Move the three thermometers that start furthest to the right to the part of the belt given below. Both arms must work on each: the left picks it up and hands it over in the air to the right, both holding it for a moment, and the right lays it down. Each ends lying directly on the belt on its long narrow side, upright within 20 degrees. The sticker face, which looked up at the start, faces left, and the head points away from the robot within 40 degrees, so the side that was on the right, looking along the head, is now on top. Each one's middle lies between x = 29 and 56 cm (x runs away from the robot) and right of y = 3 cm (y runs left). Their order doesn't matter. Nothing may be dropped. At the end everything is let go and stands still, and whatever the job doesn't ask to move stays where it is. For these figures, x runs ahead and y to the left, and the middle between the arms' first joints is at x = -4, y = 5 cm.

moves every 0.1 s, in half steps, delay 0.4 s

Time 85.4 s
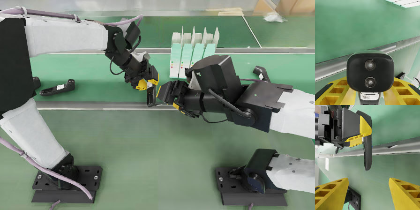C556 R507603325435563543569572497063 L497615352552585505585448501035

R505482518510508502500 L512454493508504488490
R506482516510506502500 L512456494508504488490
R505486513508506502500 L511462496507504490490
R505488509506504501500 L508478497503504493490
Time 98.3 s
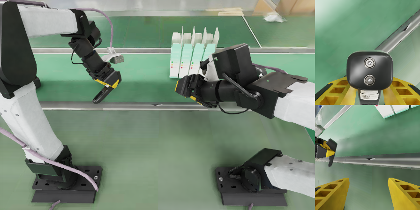C556 R521606333445569546578562500061 L461620356536593494579466448035

R478492485497510512500 L612442465467446471490
R487494490498508508500 L579448469471456477490
R498496495497508505500 L543456479481470484490
R502498496498506504500 L522460486488482488490
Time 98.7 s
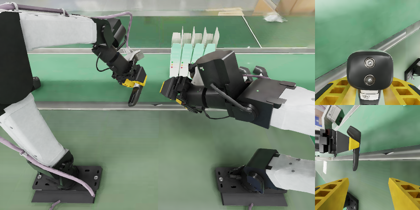C556 R509602328438563547570571499062 L488615353552586503583450476035

R504498497 L514462489495490491490
R504496495 L513462491500496491490
R504496495 L513462491502500490490
R503496495 L512462493504500491490
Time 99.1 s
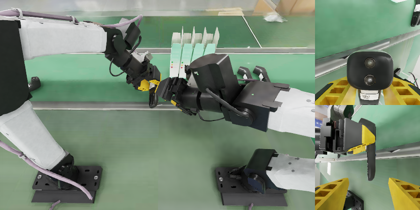C556 R506601327437561548568573496062 L499613350557582504582443499035

R504496495 L511466492504502491490
R504494497 L507478494503502495490
R503496499 L505492498
L502500501
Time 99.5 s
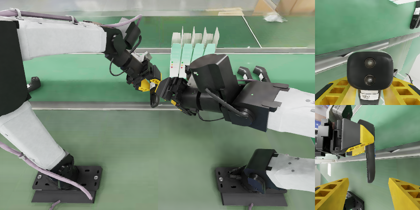C556 R506601327437561548567574495062 L499613349557582503582443504035

hold
hold
hold
R489510510
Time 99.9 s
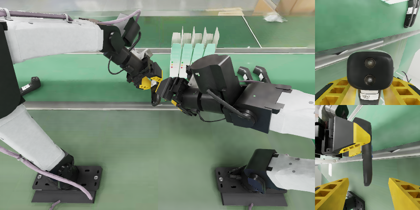C556 R506601327437560549567574495062 L501608348560580505580440502035

R475520519500496500500
R460538534
R451550539495494496500
R459542531495494496500
R466522524499494497500
R474492521505494504500
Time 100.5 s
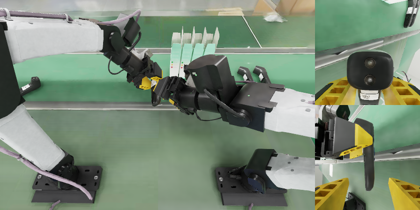C556 R505601328436559549566575495062 L501608348560580504580440502035

R481480517505494504500
R482476514505494504500
R483476512505496504500
R485476513505496504500
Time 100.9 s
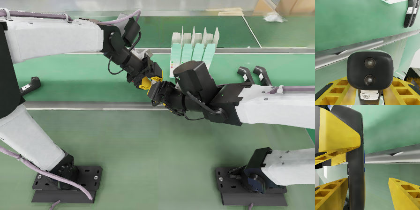C556 R500612332438563547569572493062 L501608348560580504580440502035

R484476515505496504490
R486480511503496504490
R494488508501498503495
R498496504
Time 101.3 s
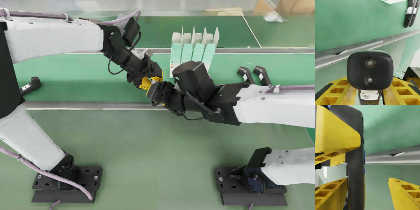C556 R499612333438563547569572493062 L501608348560580504580440502035

hold
hold
R501500503500500500460
R501500503500500500460
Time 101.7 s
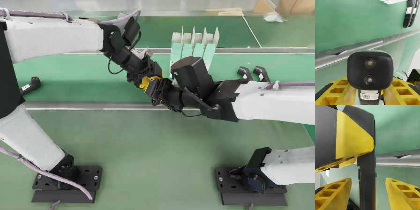C556 R497609334436561546568574496053 L501608349560580505580440502035

R501500503502500501468
R500502500501502498479
R502502501501502498479
R500502500500500500479
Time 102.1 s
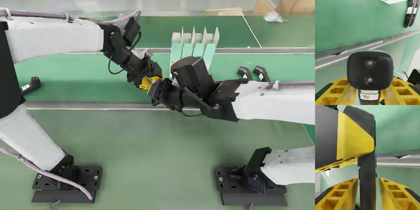C556 R497609334436561546567574496027 L501608349560580504580440502035

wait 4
L500500500500500500530
L500500500500498500530
L491490500500498500524
L483482499
R517500497502500496490 L461460497
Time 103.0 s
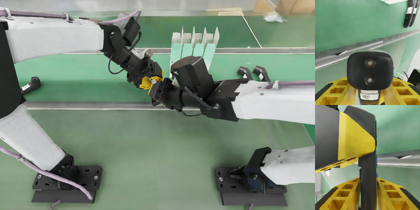C556 R497609334436561546567574496022 L501608349560580504580440502037

R531502495502500492490 L444434502
R572510488501502480490 L427420501510500494500
R603518483503500470490 L420416495515504492500
R633526477505500462490 L433436488515506492500
